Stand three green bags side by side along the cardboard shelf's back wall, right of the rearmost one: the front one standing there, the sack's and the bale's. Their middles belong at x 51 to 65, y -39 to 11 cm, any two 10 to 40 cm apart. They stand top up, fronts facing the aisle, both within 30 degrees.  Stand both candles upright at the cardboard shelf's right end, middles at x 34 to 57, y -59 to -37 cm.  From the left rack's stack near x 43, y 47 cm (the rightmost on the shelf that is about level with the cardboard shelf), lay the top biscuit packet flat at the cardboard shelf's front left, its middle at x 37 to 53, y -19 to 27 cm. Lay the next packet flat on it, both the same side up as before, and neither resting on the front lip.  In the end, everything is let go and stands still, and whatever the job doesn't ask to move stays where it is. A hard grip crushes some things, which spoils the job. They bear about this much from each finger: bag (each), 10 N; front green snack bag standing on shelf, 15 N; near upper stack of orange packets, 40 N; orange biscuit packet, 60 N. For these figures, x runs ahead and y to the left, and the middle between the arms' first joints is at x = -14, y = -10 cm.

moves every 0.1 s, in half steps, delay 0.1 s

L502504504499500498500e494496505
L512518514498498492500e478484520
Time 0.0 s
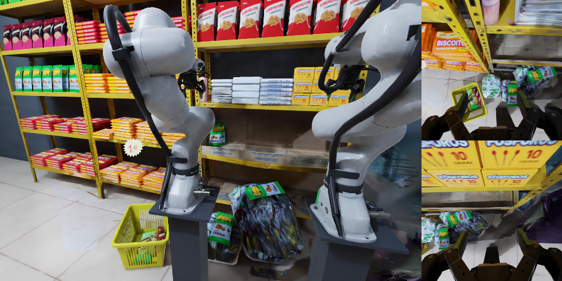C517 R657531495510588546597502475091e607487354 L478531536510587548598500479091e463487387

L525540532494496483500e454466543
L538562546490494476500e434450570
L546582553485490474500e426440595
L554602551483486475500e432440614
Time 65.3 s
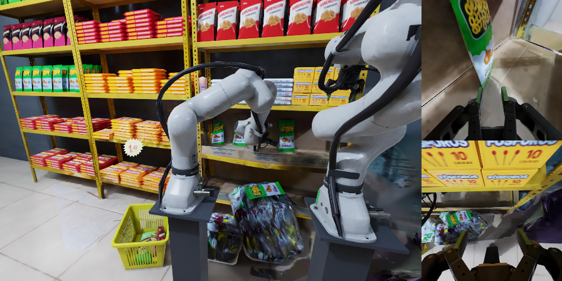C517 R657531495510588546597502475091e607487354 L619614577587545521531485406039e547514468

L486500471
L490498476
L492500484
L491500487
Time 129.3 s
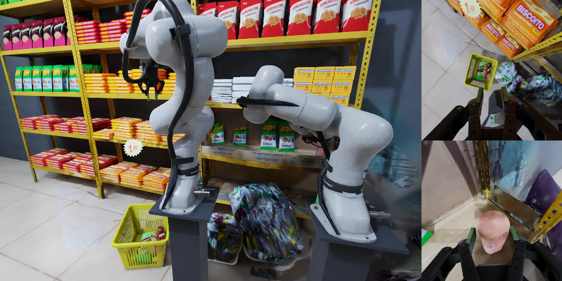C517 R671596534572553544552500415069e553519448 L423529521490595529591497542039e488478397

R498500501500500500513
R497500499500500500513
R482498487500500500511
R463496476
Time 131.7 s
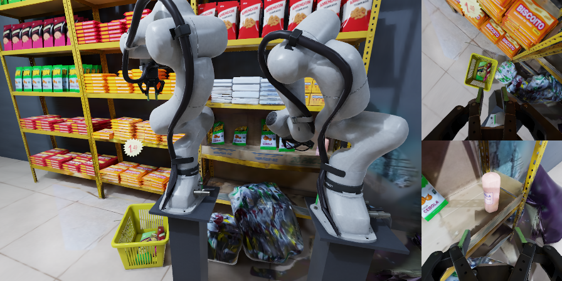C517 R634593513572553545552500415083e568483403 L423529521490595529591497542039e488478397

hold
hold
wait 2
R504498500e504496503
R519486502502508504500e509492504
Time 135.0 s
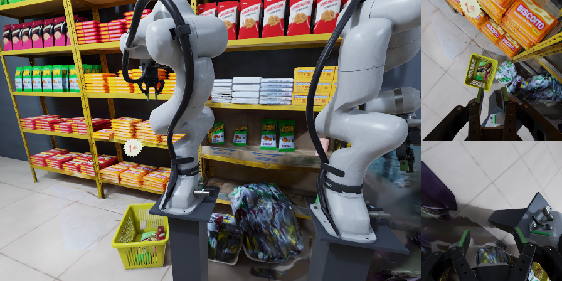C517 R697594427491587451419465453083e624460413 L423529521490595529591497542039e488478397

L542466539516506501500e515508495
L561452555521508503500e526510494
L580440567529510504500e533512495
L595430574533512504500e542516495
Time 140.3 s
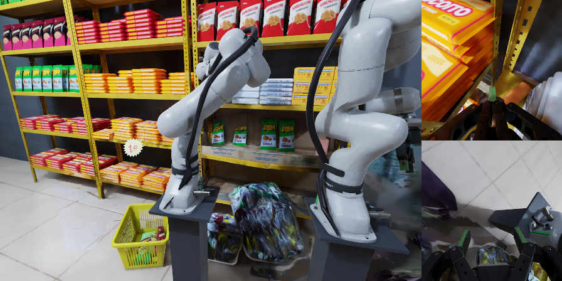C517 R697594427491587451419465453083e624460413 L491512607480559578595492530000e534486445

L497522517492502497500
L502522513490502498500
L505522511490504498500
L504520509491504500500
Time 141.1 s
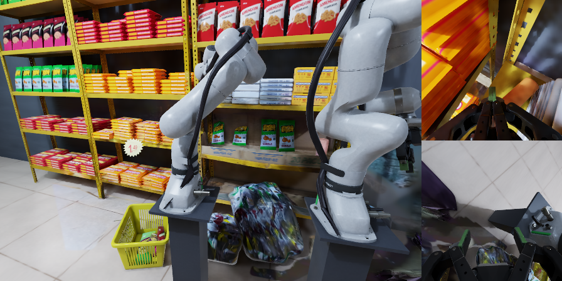C517 R697594427491587451419465453083e624460413 L491523611485570570596495526000e530483452

L506520504493506499500
L505518502491506500500
L503518501491506500500
L499508503495504498500
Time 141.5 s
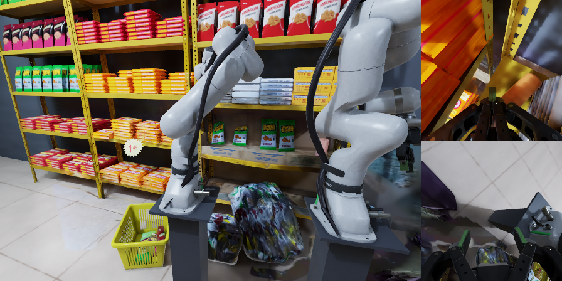C517 R697594427491587451419465453083e624460413 L492527611488574566597495523000e529482454

L501508502496502497500
L503510501495502498500
L501512502493502499500
L499510503495500498500
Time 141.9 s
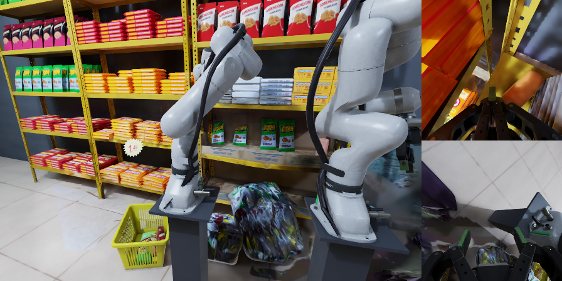C517 R697594427491587451419465453083e624460413 L492530612490576564597495522000e527481456

L503510501495498498500
L503510501496498497500
hold
hold
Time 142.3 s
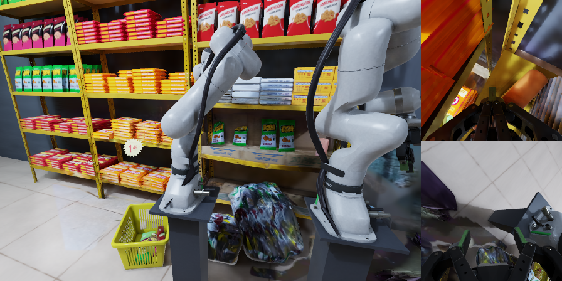C517 R697594427491587451419465453083e624460413 L492532612490578561597494523000e527480457

hold
hold
hold
hold
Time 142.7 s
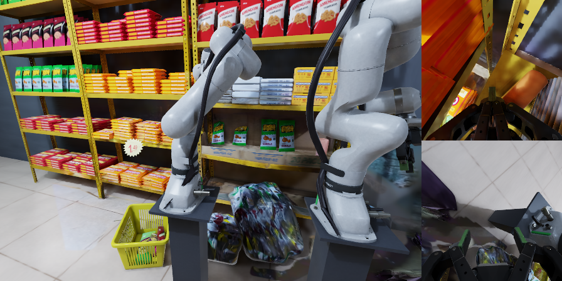C517 R697594427491587451419465453083e624460413 L492532612490578561597494523000e527480457

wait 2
L504500498498498496500
L507500496499498494500
L509498496499498494500
L508500494501498493500
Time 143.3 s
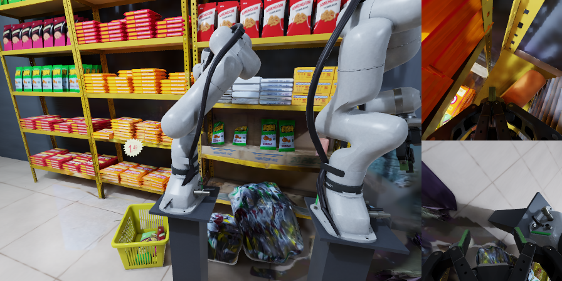C517 R697594427491587451419465453083e624460413 L493532612492579561597491524000e526480457

L510500493500498491500
L513500494500498491500
L513502494498498492500
L513502494498498492500
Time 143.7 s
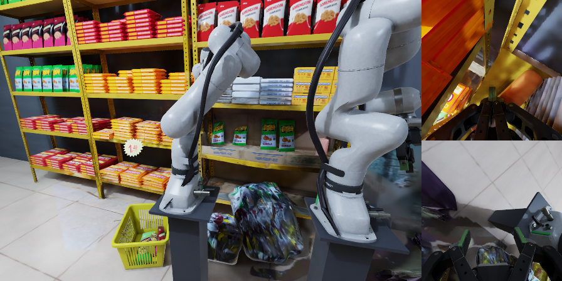C517 R697594427491587451419465453083e624460413 L494532611495579561596486526000e525479456

L515502495498498492500
L515500495498498492500
L515500495500498491500
L515500495500500491500
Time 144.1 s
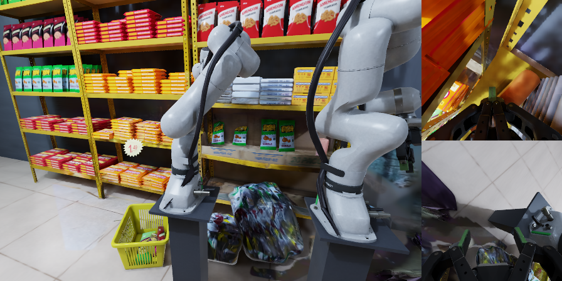C517 R697594427491587451419465453083e624460413 L496532610497580560594482528000e525478456

L513502494500500491500
L513502494498498492500
L513502494498498492500
L513502496498498492500
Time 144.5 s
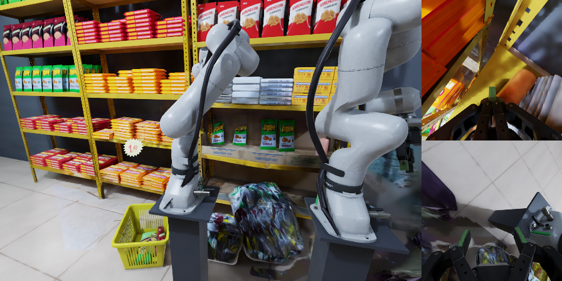C517 R697594427491587451419465453083e624460413 L498532609501581559592476530000e523477455

L510502497
L505502497
L505502497
L505502497
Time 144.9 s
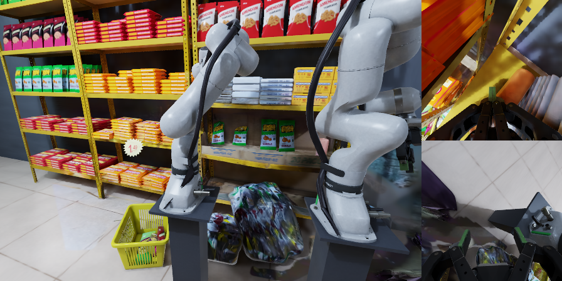C517 R697594427491587451419465453083e624460413 L498532609503581559592474531000e523477455

L505502497
L504502498
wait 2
L495494503504500504500
L488486508507500510500
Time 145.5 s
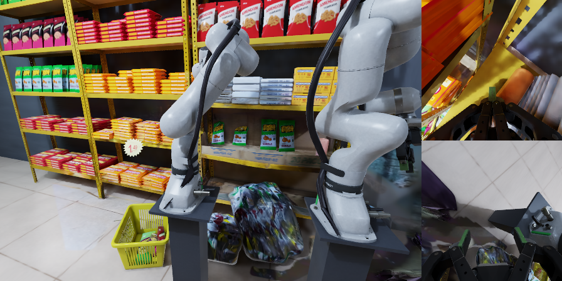C517 R697594427491587451419465453083e624460413 L499532609503581559592474530000e523477455

L486480512512498510500
L486478512511498508500
L488476512513496505500
L491472513514496502500
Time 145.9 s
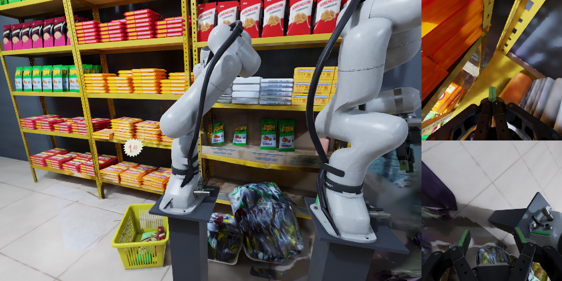C517 R697594427491587451419465453083e624460413 L497528611498576565593478529000e525479454

L495470516514492497500
L495472516513488494500
L497478517512486492500
L500484518511486490500
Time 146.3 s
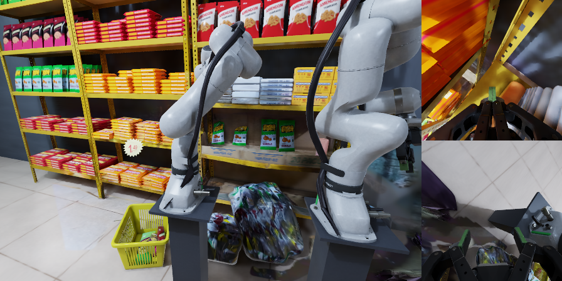C517 R697594427491587451419465453083e624460413 L497523613497570571590472532000e526480454

L497488517508486489500
L496486515508486489500
L497486513508484489500
L496490511506484490500
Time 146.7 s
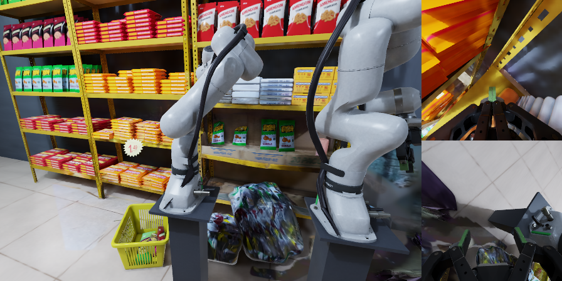C517 R697594427491587451419465453083e624460413 L498520616495566575583461540000e528482454

L496490511506484490500
L495490512505486488500
L496490509505486488500
L495492507505484488500
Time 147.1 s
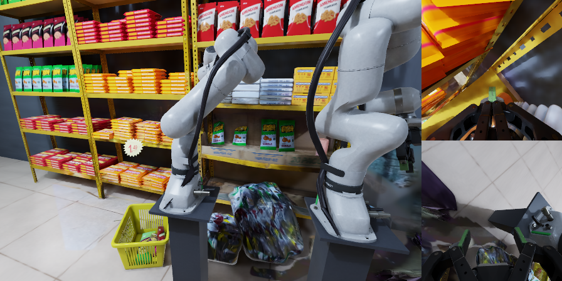C517 R697594427491587451419465453083e624460413 L498520617493564576576453546000e531484455

L496492506505484488500
L496494506504486489500
L495494507503488487500
L496494509504486485500
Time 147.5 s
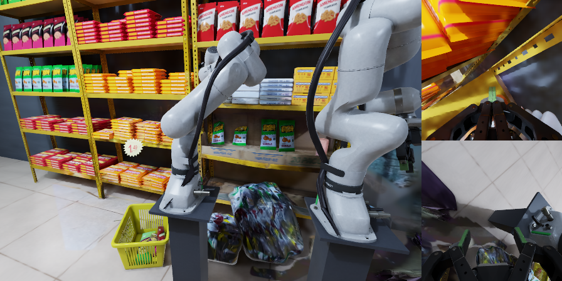C517 R697594427491587451419465453083e624460413 L499519618492563577565444552000e533486455

L497496508504486485500
L497496508503488487500
L497498508502488486500
L496498509502488486500
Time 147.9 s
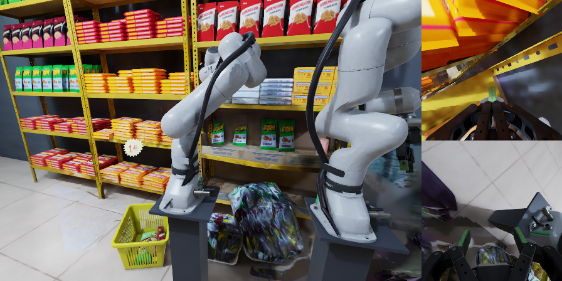C517 R697594427491587451419465453083e624460413 L499519618492563577554438556000e534487456

L498500510502490486500
L501500511502490486500
L499498512502490486500
L499498512502490486500
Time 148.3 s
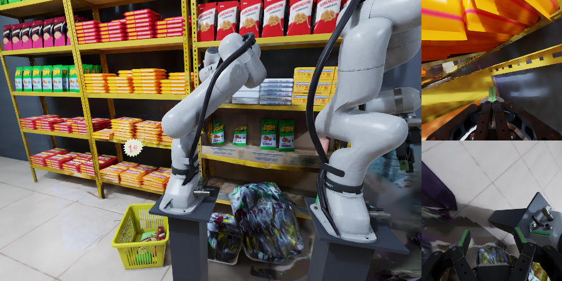C517 R697594427491587451419465453083e624460413 L500519620494563577541431560000e534487457

L499498512503490483500
L501496511503490483500
L501494511503492483500
L500492509503492483500
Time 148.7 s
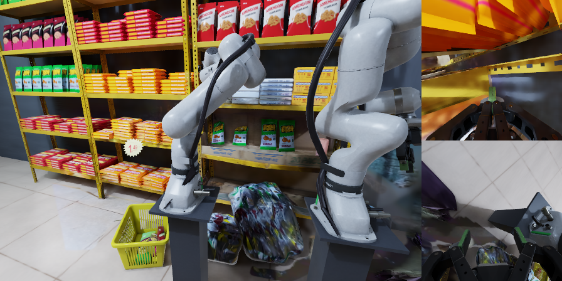C517 R697594427491587451419465453083e624460413 L501519621496563578529426561000e533487458

L501496511502496486500
L506500513500500487500
L511504517499504489500
L510506520498506492500
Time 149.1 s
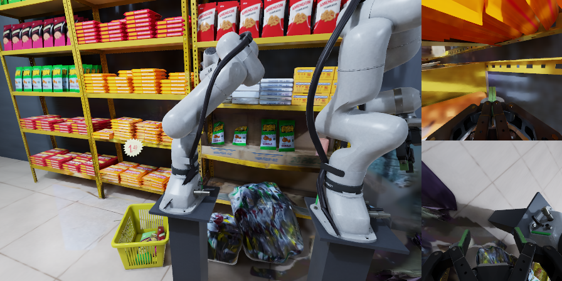C517 R697594427491587451419465453083e624460413 L504520623503563578520423561000e531485460

L513506518498508492500
L512506516496508493500
L509506513496508496500
L509508513496508496500
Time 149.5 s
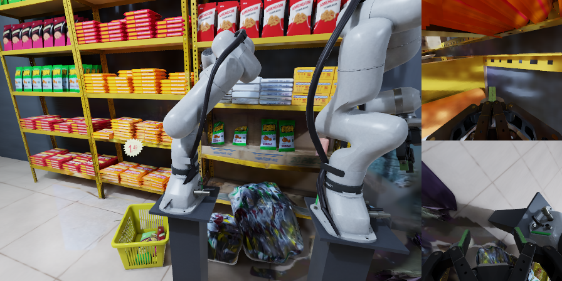C517 R697594427491587451419465453083e624460413 L507522625511564576520424562000e528483462

L508510512494506496500
L507510510492506497500
L505510511490504498500
L504510512492504497500
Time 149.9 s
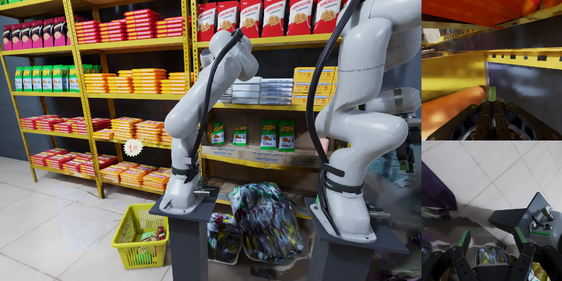C517 R697594427491587451419465453083e624460413 L510525626516568571521427565000e526482465

L503508510492504497500
L502510508492504497500
L501508506490504498500
L503510505492504497500
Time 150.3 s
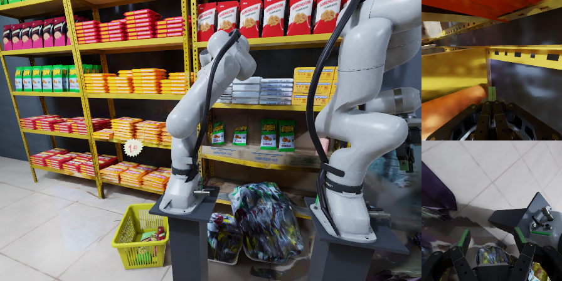C517 R697594427491587451419465453083e624460413 L512527627520572566522430568000e524481468

L504512504492504497500
L505514506493502499500
L504516509491502500500
L503518510490500503500
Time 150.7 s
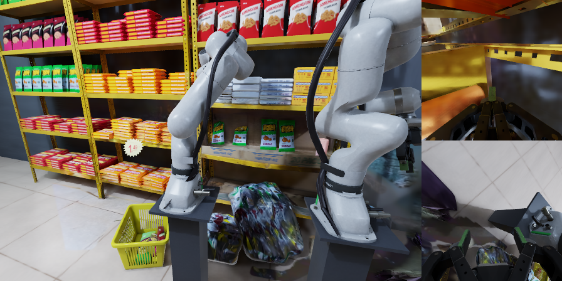C517 R697594427491587451419465453083e624460413 L514528628524575562523434571000e523481472

L495514512493498504500
L493512512493496504500
L492508511
L493504508
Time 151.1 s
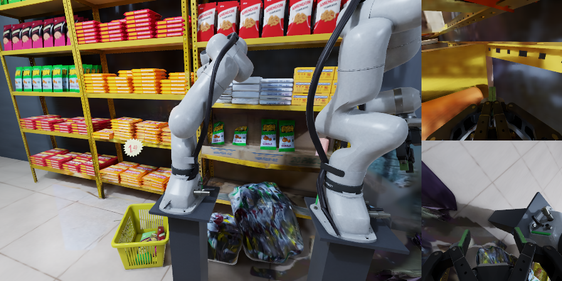C517 R697594427491587451419465453083e624460413 L515531630522578558523437574000e523483474

L491498504
L493498504
L493498504
L493498504
L493498504
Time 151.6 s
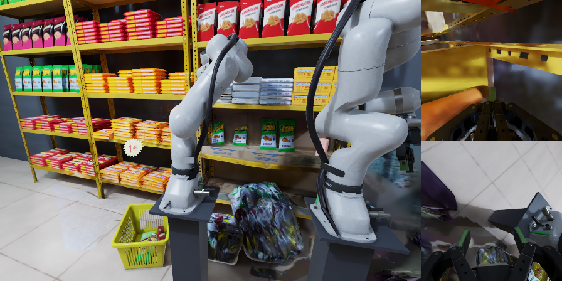C517 R697594427491587451419465453083e624460413 L515531630522578558523438575000e523483475

L496498502
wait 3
L499500494
L498502487500502500500
L496502482
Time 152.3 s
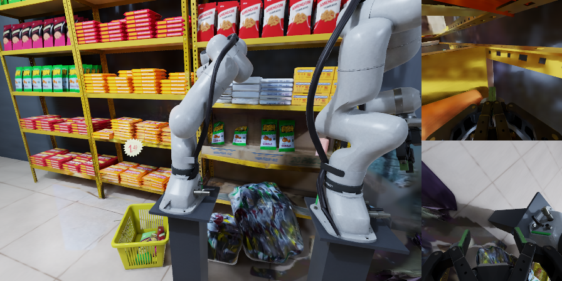C517 R697594427491587451419465453083e624460413 L514531630522578559523437574000e523483475

L495502480
L493504481
L493506481501500502500
L488508481501498502500
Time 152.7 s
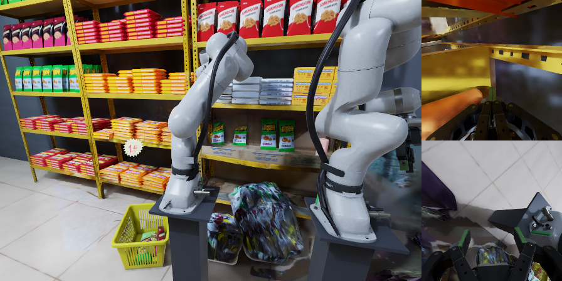C517 R697594427491587451419465453083e624460413 L513530628522578559524437574000e523482472

L488508481502496504500
L487510482
L487510482500496504500
L486510480500496504500
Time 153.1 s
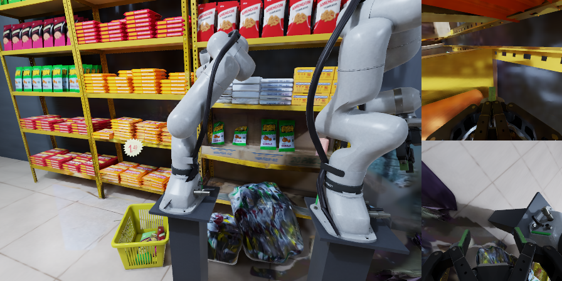C517 R697594427491587451419465453083e624460413 L511530626519577561523436573000e524482469

L488510479500496504500
L492508479500498504500
L491506482
L488506481499498503500
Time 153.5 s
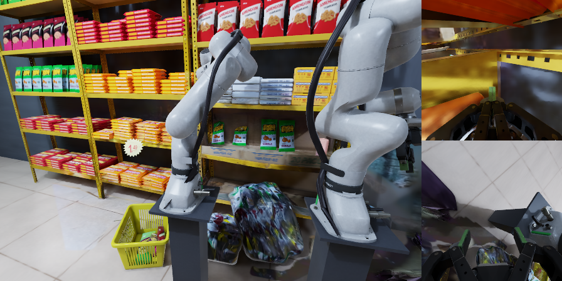C517 R697594427491587451419465453083e624460413 L509530623515577562523436573000e526482467

L488506481499498503500
L490506480500498504500
L494504483
L495504480499498503500
